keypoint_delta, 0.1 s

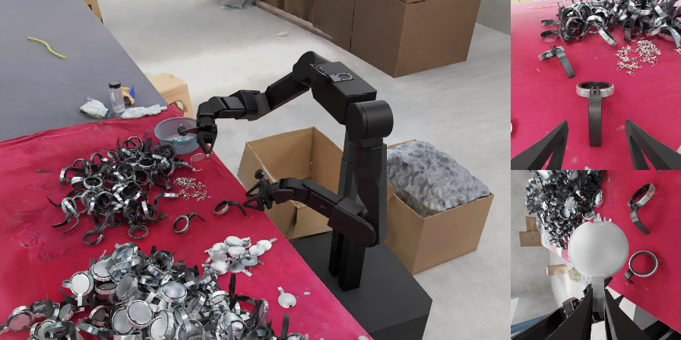R -172 1016 1600, 12 49 -87, -23 86 45, 11. L -30 1160 1504, -91 40 13, 15 0 99, 58. Camera 1233, 0 56 83, 100 0 0

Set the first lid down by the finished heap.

R500500500498509505503491496 L498503500501501503500500494
